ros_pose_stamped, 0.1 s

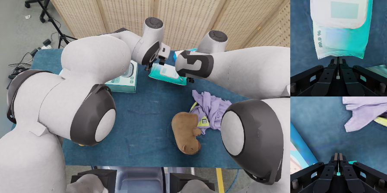R 574 -229 86, 0 5 -100, -97 24 1, 1. L 635 -7 86, 3 3 -100, -97 23 -2, 1. Camera 155 -3 853, 37 1 -93, 5 -100 0
right_pose: {position: {x: 0.5744, y: -0.2288, z: 0.0862}, orientation: {x: -0.617, y: 0.786, z: 0.022, w: 0.017}}
right_gripper: {position: 0.0013}
left_pose: {position: {x: 0.6347, y: -0.0073, z: 0.0863}, orientation: {x: -0.619, y: 0.785, z: 0.001, w: 0.021}}
left_gripper: {position: 0.0014}

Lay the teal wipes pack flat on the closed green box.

right_pose: {position: {x: 0.5761, y: -0.1914, z: 0.1441}, orientation: {x: -0.621, y: 0.783, z: 0.016, w: 0.019}}
right_gripper: {position: 0.0000}
left_pose: {position: {x: 0.6132, y: -0.0259, z: 0.1450}, orientation: {x: -0.618, y: 0.786, z: -0.006, w: -0.008}}
left_gripper: {position: 0.0000}
